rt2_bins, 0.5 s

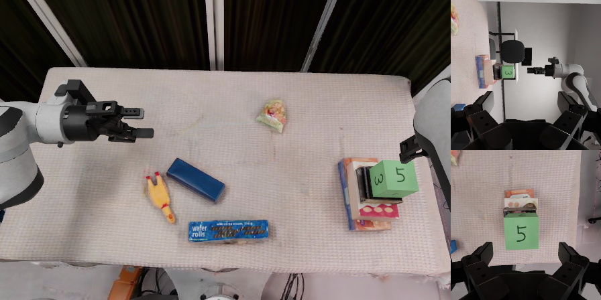R 408 -393 298, 1 -3 -100, 0 -100 3, 85. L 458 171 280, 5 -100 0, 0 0 100, 85. Camera 181 -4 868, 36 1 -93, 6 -100 1

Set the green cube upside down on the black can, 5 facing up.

0 128 128 128 128 128 128 0 128 128 128 128 128 128 1
